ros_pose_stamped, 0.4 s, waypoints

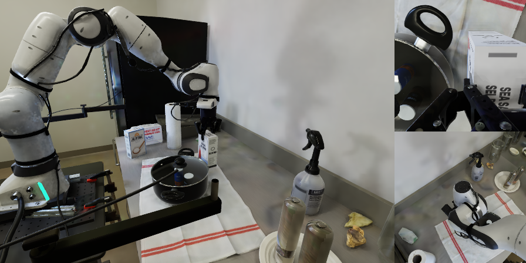R 669 -12 183, 0 -1 -100, 100 5 0, 45. Camera 258 -797 564, 38 85 -36, 91 -41 0
pose: {position: {x: 0.6692, y: -0.0116, z: 0.1833}, orientation: {x: 0.690, y: 0.724, z: -0.003, w: 0.001}}
gripper: {position: 0.0449}

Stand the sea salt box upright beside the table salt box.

pose: {position: {x: 0.6758, y: 0.0597, z: 0.2551}, orientation: {x: 0.682, y: 0.732, z: -0.002, w: 0.000}}
gripper: {position: 0.0050}
